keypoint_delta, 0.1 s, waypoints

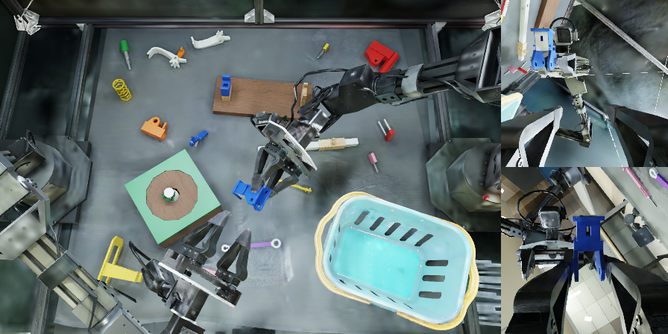R 6 706 192, -64 16 -75, 49 83 -25, 28. L -34 621 112, 44 5 89, -50 -81 29, 52. Camera 862, -2 95 32, 100 2 0

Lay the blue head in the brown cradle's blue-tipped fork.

R500500500513524494486477508 L499533498503502499498496503
